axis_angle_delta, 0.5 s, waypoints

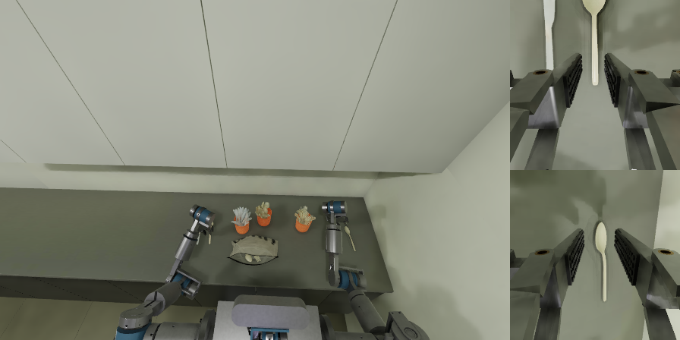R 626 -469 79, 21 -51 -83, 2 -85 53, 34. L 540 341 71, 17 3 -98, 10 -100 -2, 24. Camera -41 18 1283, 67 4 -74, 5 -100 -1

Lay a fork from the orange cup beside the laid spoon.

right position: -1.2 3.1 -3.4; rotation: 0.61 0.50 0.61 26.1; gripper: 3.6
left gripper: 2.6
